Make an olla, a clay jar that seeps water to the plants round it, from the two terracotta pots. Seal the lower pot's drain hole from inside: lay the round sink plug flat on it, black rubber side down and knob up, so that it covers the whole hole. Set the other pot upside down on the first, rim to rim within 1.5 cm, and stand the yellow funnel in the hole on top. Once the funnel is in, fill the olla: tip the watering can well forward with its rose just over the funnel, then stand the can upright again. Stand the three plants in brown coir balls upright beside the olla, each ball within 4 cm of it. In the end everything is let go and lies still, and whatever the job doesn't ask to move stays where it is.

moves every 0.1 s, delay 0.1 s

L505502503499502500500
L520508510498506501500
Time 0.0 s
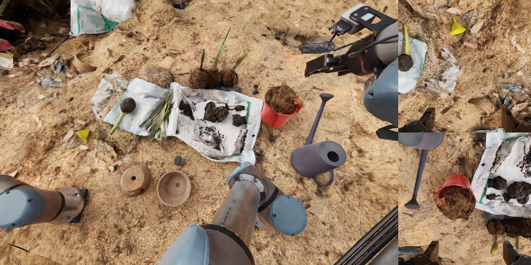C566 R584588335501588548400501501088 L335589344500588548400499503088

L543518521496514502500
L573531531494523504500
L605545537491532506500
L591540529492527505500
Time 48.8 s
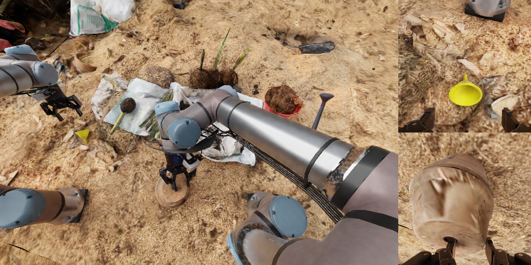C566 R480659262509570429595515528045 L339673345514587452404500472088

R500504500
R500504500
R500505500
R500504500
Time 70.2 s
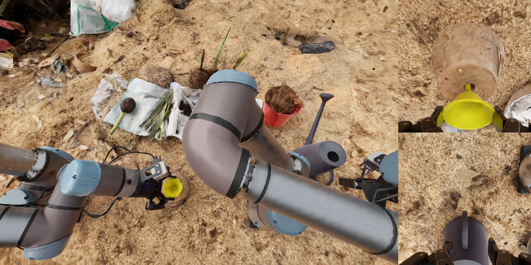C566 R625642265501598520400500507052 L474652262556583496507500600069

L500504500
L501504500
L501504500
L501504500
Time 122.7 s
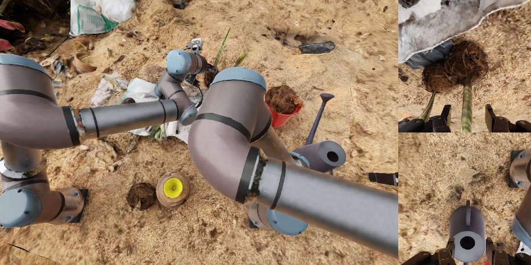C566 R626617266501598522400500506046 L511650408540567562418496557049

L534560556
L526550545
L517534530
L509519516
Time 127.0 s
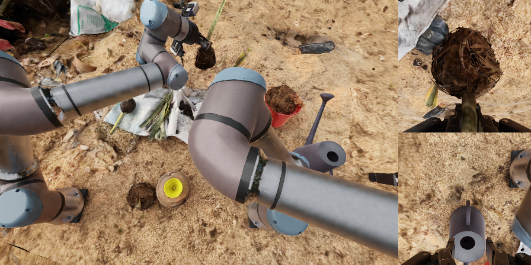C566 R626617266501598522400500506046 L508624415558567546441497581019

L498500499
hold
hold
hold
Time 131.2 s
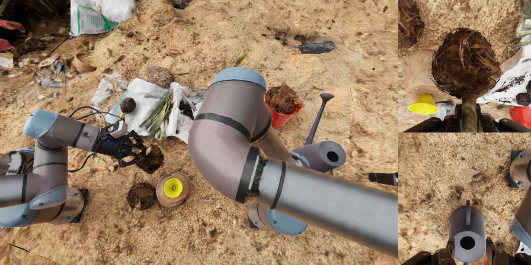C566 R626617266501598522400500506046 L451643291574567490517497598019

L501561500
L498561499
L495554498
L494542498
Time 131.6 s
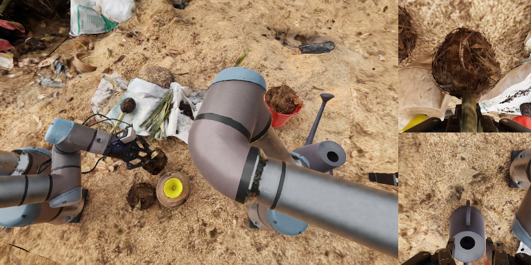C566 R626617266501598522400500506046 L452657291574567489517497598019

L495528499
L497517500
L498509500
L499505500
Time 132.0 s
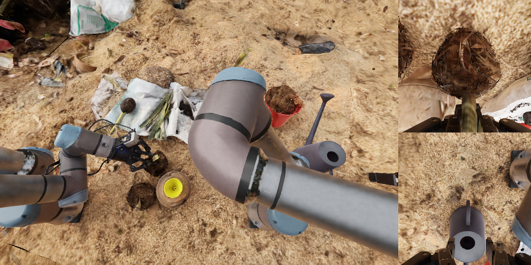C566 R626617266501598522400500506046 L451664291574567489517497598019

L500503500
hold
hold
L500500501500500500540
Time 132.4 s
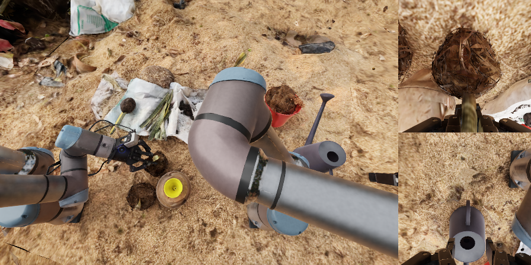C566 R626617266501598522400500506046 L450665291574567489517497598019

L500500500500500500540
L500499500500500500540
L500499500500500500540
L494492501500500500540
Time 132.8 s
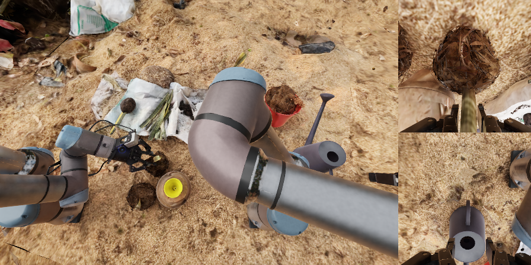C566 R626617266501598522400500506046 L450665291574567490517497599035

L489485502500500500540
L478468503500500500533
L469455505500500500530
L467439505500500500522
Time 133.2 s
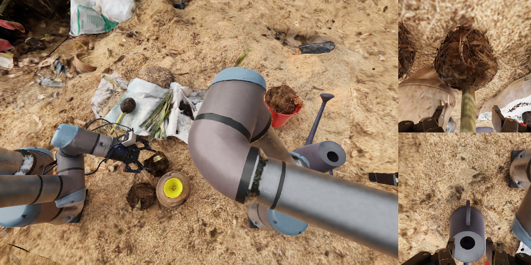C566 R626617266501598522400500506046 L448662291574567489517497599073

L467427504500500500509
L472420503
L476416502
L481426502
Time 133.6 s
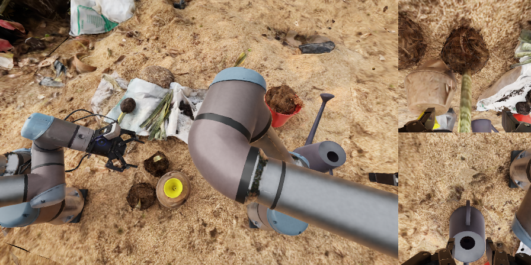C566 R626617266501598522400500506046 L441646292573567489517497599088

L485437501
L490456501
L494473500
L496485500
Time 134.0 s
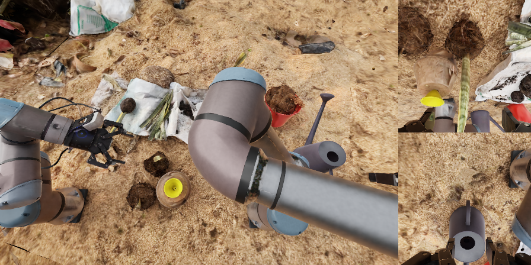C566 R626617266501598522400500506046 L437631292573567489517497599088

L498492500
L499496500
L500498501
hold
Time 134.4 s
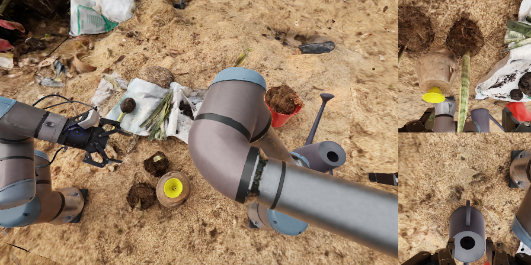C566 R626617266501598522400500506046 L437628292573567489517497599088

hold
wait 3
R502500501
R507499504498502500500
R515497509497503500500
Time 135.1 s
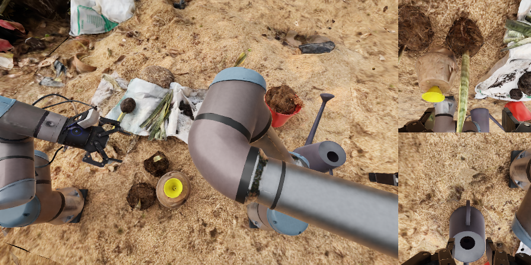C566 R626617266501598522400500506046 L437628293574567490517497599088

R524495517495505499500
R533494527494506498500
R540493539494507496500
R544493553494509495500
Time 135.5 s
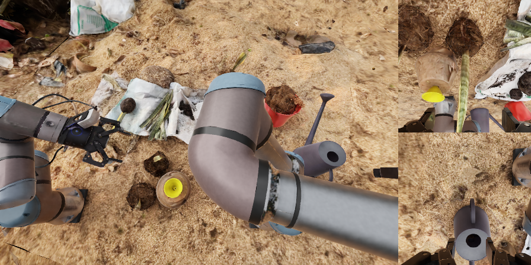C566 R631617269502598518400501510046 L437628293574567490517497599088

R544493565495509493500
R541494576497510492500
R535495582499510492500
R528497582500509492500
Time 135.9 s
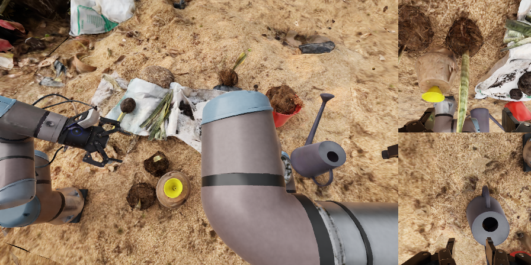C566 R641615283508599513402506517046 L437628293574567490517497599088

R520498574501507493500
R513498559501505495500
R508499540501504497500
R504499524501502498500
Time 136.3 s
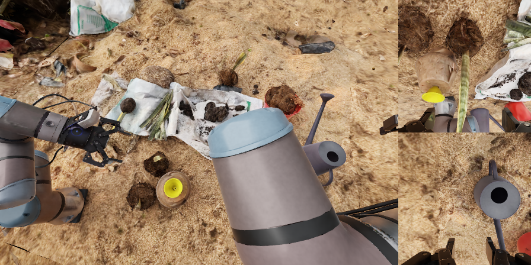C566 R647615301515598513403511523046 L437628293574567489517497599088

R502499513
R501499506
R501499503
hold
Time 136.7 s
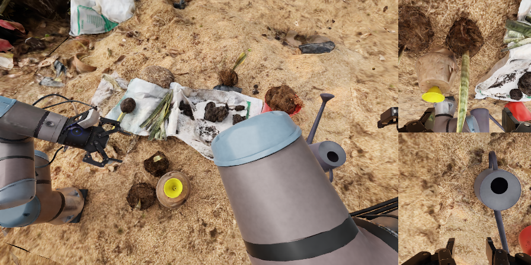C566 R648615305516598513404512524046 L437628293574567490517497599088

hold
hold
R501500502
R501502508501501499500
R501505519
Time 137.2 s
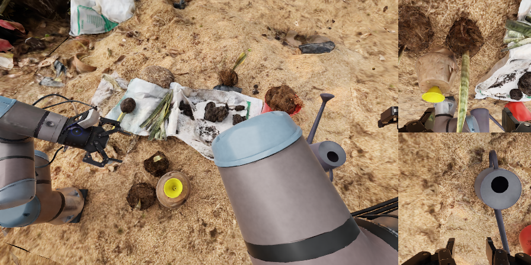C566 R648614305516598513404513524046 L437628293574567490517497599088

R501508532502503498500
R500513547503504497500
R497517562504505496500
R491521576506506496500
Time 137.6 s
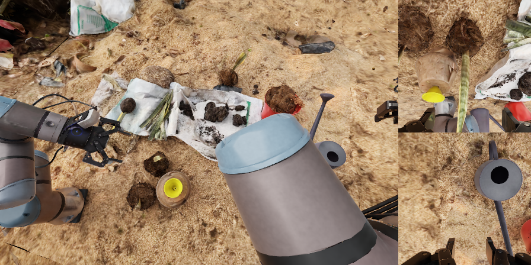C566 R648616312518597515405514527046 L437628293574567490517497599088

R483524590507507495500
R472527602509508495500
R459530612512508496500
R445533619514509497500
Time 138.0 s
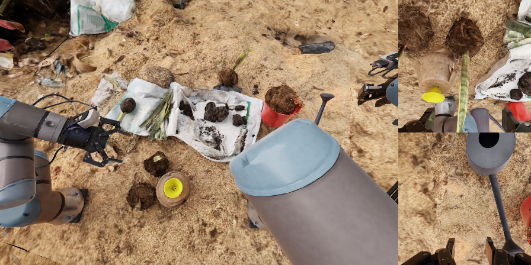C566 R646621333524595519407517533046 L437628293574567490517497599088

R452527592511507498500
R440528594513507499500
R426530594514507500500
R407534601517507502500
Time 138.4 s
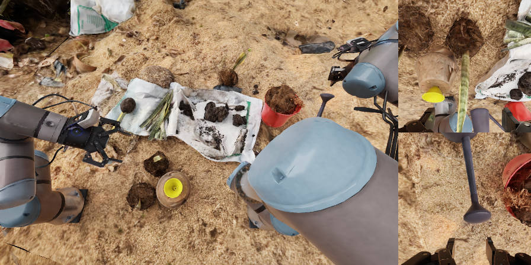C566 R634627358527592527410515540046 L437628293574567490517497599088

R421528579514505502500
R408530578515505503500
R396532574516505505500
R415526556513504505500
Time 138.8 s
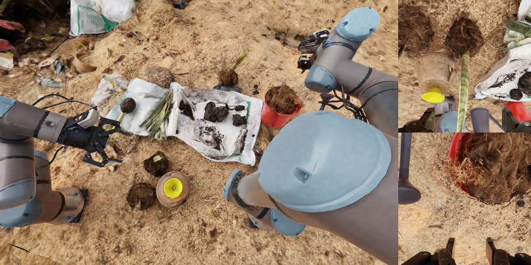C566 R614634380528588537412508546046 L437628293574567490517497599088

R401528556514505506500
R391529551515505508500
R378531548516505510500
R401525535513503508500
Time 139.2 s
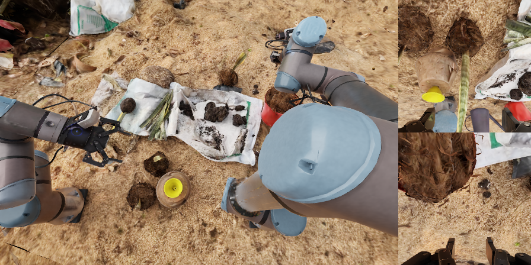C566 R590640395526584547414498550046 L437628293574567490517497599088

R399525529512503509500
R401524522511502510500
R401524517511502511500
R407523512510502511500
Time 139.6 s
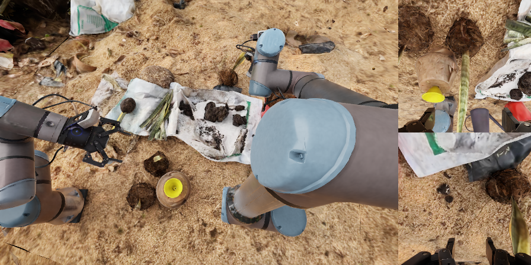C566 R565646403521580556416486552046 L437628293574567490517497599088

R420520507508502509500
R440515503506501507500
R461510501504501504500
R478507499502500503500
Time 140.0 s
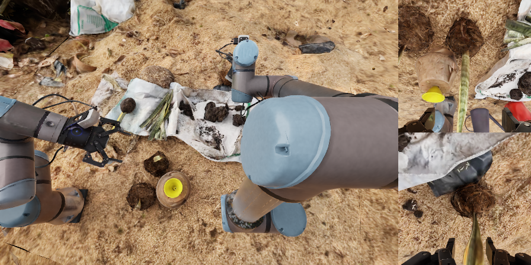C566 R545651406516577562418475551046 L437628293574567490517497599088

R489504499
R495503499
R498503499
R499502499
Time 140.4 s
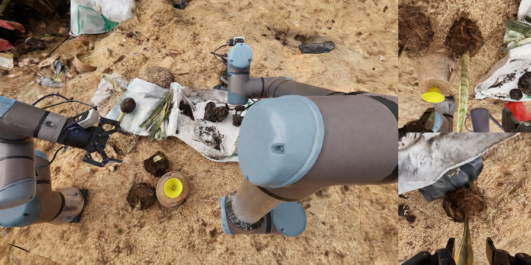C566 R541651406514576563418473551046 L437628293574567490517497599088

R500502499
R500502499
hold
hold
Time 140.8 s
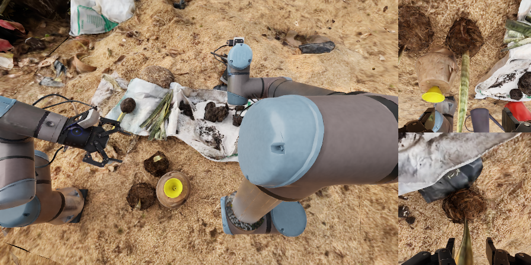C566 R541652406514577563418473551046 L437628293574567490517497599088

hold
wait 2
R503509510
R508533530
R513558548
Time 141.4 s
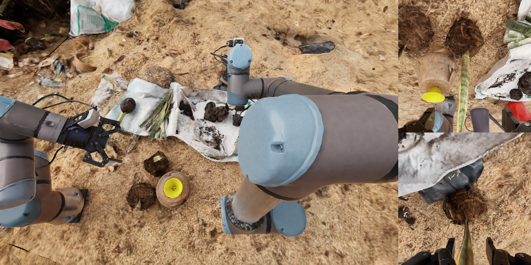C566 R541653406514577562418473551046 L437628293574567490517497599088

R515565553
R512554542
R508537528
R504520515
